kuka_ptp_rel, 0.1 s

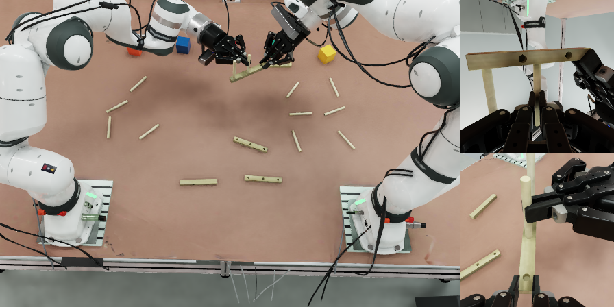R joints 28 11 -1 -116 50 115 -120, 428 -119 243, -34 61 -71, 87 49 0, 17. L joints -13 44 -25 -89 -72 94 -50, 400 -54 287, -64 -77 0, 77 -64 2, 8. Camera -315 0 1169, 40 -1 -91, 2 -100 2

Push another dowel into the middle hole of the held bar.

R: PTP_REL {A1 0.03, A2 0.00, A3 0.08, A4 -0.06, A5 -0.01, A6 0.04, A7 -0.08}
R: GRIP(0.3)
L: PTP_REL {A1 0.00, A2 0.05, A3 0.01, A4 0.05, A5 -0.02, A6 -0.03, A7 -0.02}
L: GRIP(0.1)
